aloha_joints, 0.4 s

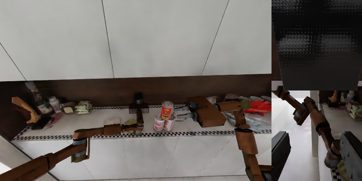R joints 125 -72 -72 -112 102 89 -35, 438 -194 292, 2 98 -17, 100 -2 0, 34. L joints 24 103 -17 -51 25 73 -99, 786 -7 84, 98 3 -20, 3 -100 0, 84. Base. Camera 114 4 618, 86 1 -52, 0 -100 -2
[0.415, 1.805, -0.289, -0.886, 0.434, 1.279, -1.737, 1.00, 2.187, -1.251, -1.263, -1.947, 1.785, 1.555, -0.611, 0.41, 0.000, 0.000, 0.000]

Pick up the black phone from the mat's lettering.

[0.389, 1.827, -0.281, -0.779, 0.422, 1.204, -1.770, 1.00, 2.187, -1.251, -1.263, -1.947, 1.785, 1.555, -0.611, 0.41, 0.000, 0.000, -0.001]
